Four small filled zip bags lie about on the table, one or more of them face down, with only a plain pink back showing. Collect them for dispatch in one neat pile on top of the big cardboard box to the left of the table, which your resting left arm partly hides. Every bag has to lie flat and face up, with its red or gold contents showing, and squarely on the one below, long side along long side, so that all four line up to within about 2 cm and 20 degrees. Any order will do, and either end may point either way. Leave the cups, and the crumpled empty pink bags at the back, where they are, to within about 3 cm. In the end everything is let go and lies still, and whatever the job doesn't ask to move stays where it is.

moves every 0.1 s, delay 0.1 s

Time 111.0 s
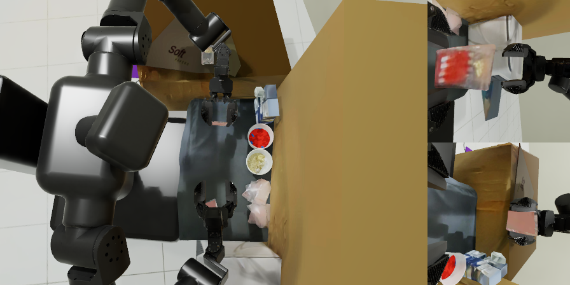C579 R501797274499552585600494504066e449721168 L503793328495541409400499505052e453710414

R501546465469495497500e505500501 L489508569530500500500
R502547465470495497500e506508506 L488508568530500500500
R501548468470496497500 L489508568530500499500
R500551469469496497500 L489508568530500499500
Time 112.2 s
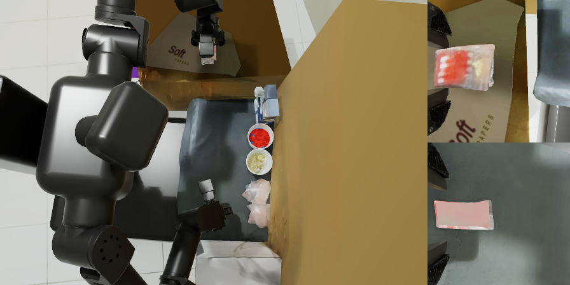C579 R499854247500600501596500527066e464740191 L494808410501599510400501499052e456668417

R503501495 L494534503
R504500495 L495516501
R504500495 L500505501500500500516
R504500495 L499503501500500501516
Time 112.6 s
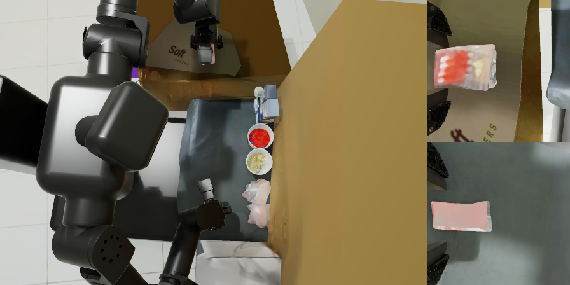C579 R499854247500600501596500527066e464740191 L493817411501599512400501499053e455678419

R504500495 L498501500500500501514
R504500495 L498501499500500500507
R504500496 L498501499
R503500497 L497501499
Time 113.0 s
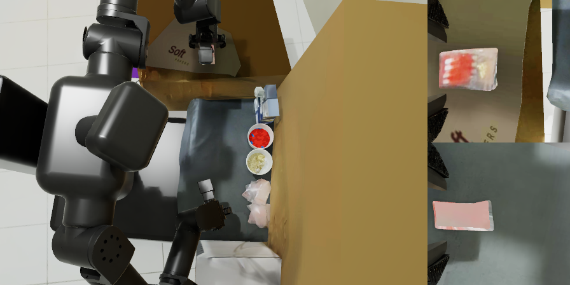C579 R499854246500600500596500527066e464740191 L493817411501599512400501499068e455679419

R502500499 L497501500
L497501500
L497501500
L497501500
L497501500
L498501500
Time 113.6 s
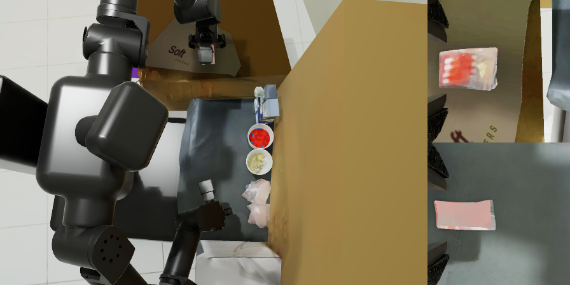C579 R500854246500600500596500526066e464740191 L493817411500599512400501499068e455679419

hold
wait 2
R500504499500500500495 L499494500
R499509499500500500495 L499488500
R498512499500500501495 L501475500
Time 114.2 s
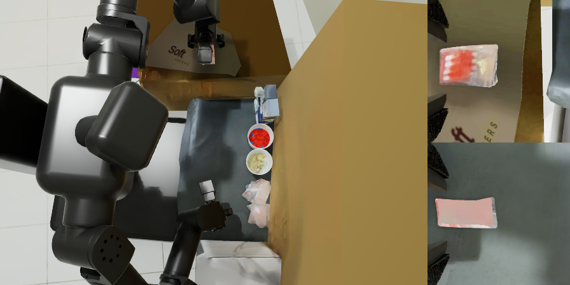C579 R501855245501600500597499526064e464741192 L491815411500599512400500499068e456675418

R496513499500500501493 L503465499
R498509499500501501494 L503470500
R497506500 L503479500
R498505501 L501490500
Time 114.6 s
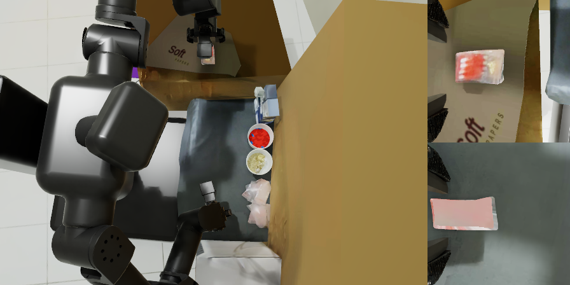C579 R501859245500600500597500525057e463742193 L492805411500599512400500499068e456666416

R497505501 L502496500
R497504501500499500495
R498502501500499500495
R497501501500500501490
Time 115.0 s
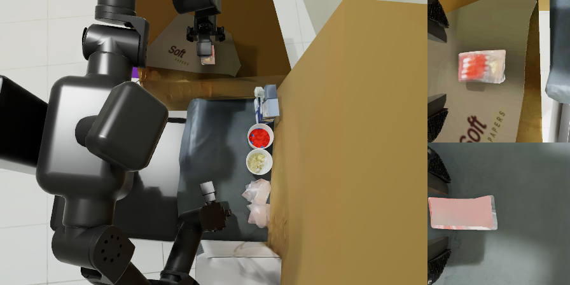C579 R501860245501600500597500525054e463742194 L492804411500599512400500499068e456664416

R497501501500500501490
R497501501500500500490
R498501501500500500490
R497500501500500501490
